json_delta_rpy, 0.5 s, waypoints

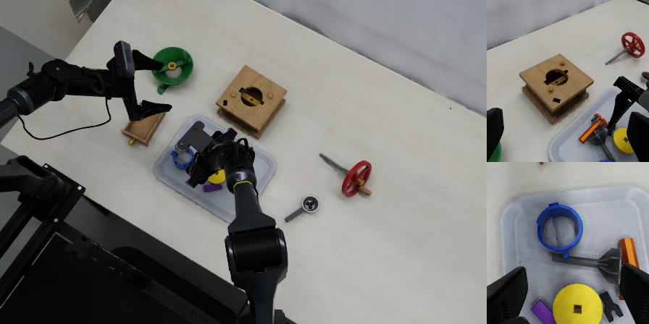R 260 29 89, 4 46 -89, 100 -8 0, 73. L 310 160 243, 61 -63 -49, -70 -71 4, 100. Camera -31 -272 1307, 26 17 -95, 54 -84 0

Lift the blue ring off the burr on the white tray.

{"right": {"position": {"x": -1.8, "y": 34.4, "z": -30.8}, "rotation": {"roll": 1.7, "pitch": 0.2, "yaw": 12.6}, "grip": 0.68}, "left": {"position": {"x": 10.0, "y": 12.9, "z": 20.8}, "rotation": {"roll": -1.9, "pitch": -5.6, "yaw": 2.1}}}
